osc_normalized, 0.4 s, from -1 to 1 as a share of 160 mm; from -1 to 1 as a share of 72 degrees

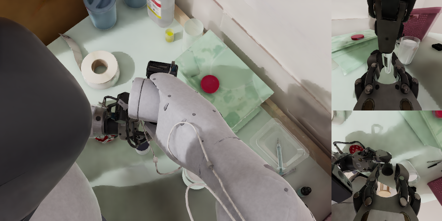R 338 31 154, 10 9 -99, 65 -76 0, 44. L 341 27 107, 69 -72 5, -72 -69 0, 20. Camera 165 -180 1105, 20 23 -95, 76 -65 0

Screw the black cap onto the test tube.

[0.000, 0.000, 0.000, 0.002, 0.000, -0.002, 1.00, 0.000, -0.002, 0.002, 0.000, 0.000, 0.000, 1.00]
